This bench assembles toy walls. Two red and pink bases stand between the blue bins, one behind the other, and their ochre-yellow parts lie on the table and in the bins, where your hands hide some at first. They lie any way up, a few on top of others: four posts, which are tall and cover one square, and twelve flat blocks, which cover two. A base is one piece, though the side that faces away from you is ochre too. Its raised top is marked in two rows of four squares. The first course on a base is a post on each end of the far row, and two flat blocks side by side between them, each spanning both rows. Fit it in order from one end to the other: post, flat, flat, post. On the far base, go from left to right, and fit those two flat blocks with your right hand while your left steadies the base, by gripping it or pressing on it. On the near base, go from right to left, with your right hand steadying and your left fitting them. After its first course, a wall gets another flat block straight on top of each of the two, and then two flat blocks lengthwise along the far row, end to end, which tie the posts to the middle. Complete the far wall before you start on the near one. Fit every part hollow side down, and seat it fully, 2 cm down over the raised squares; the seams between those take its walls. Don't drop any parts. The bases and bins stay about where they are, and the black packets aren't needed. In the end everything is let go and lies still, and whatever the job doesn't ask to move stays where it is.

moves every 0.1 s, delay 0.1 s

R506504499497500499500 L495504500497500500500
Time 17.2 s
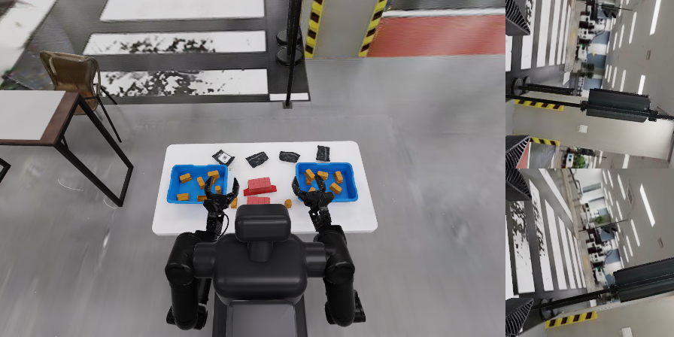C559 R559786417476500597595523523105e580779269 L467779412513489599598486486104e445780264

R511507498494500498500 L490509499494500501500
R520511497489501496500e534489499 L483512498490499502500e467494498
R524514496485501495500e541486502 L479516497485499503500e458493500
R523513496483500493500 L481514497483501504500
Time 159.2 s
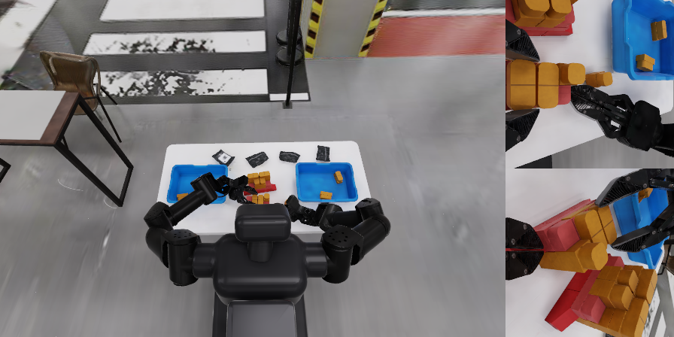C559 R524850399431556545554500584002e614749341 L504838403571570498497500400056e411762339

R501503498
R501503498
R502494498 L500500500500500500514
R502485498 L500500500500500500514
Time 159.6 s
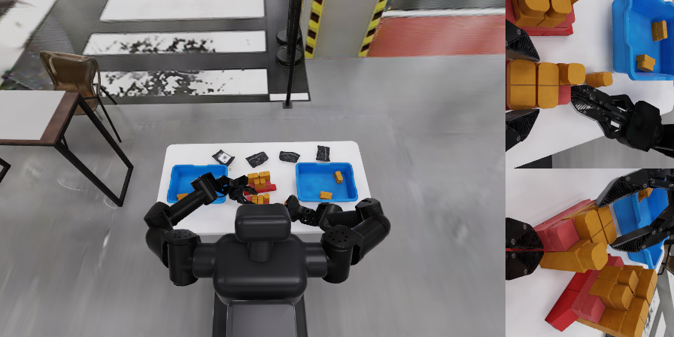C559 R524850399431557545554500584002e614748341 L504838403571570498497500400056e411762339

R510478503499495496500 L500500500500500500512
R516475508499490493500 L500500500500501499506
R518478512500487490540
R515484509500485489540
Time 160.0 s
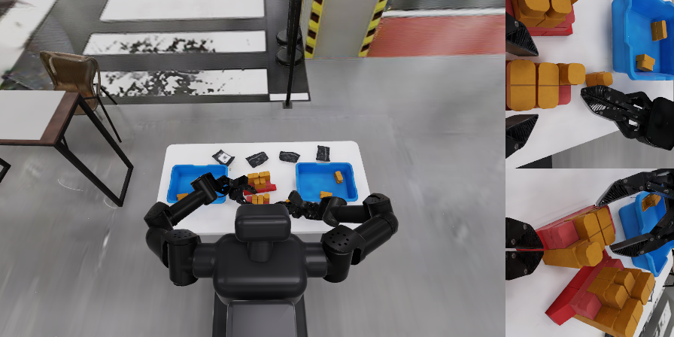C559 R530844399432565534544498590010e619739343 L504838403571570498497500400068e411762339

R513488508499485489535 L500492500
R514490508499485488517 L500486500
R513490508499485488508 L488479502500496500500
R510490508499485489500 L476476505500492501500
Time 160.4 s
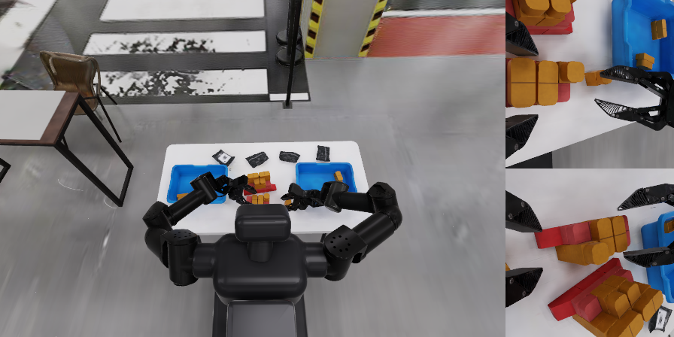C559 R536841401438576520525495597044e619732346 L503836403571571498498499400068e410761338

R506493507500491493500e497494505 L482484504500494501500
R508494507500490493500e497495505 L484489502500491500491
R510494504499487490500 L476490503499485501491
R513491510500485488500 L469491504498482502493
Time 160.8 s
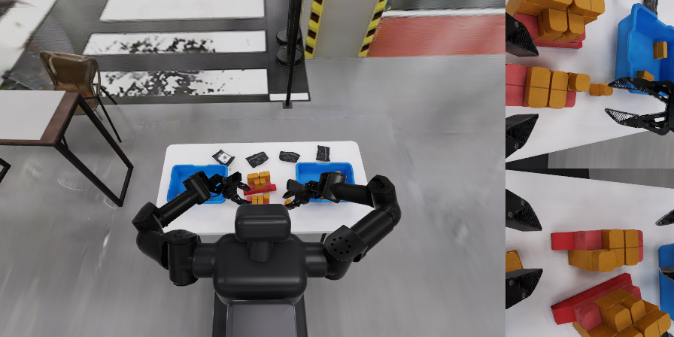C559 R540840401446584507507496600046e617728350 L494830404569572507512498401065e402758334

R513491508499484489500 L476490503498482502500
R517493509499485489500 L477492502498482502500
R518493509499486488500 L478491503498482501500
R513497508500491492500 L478492503498482501500
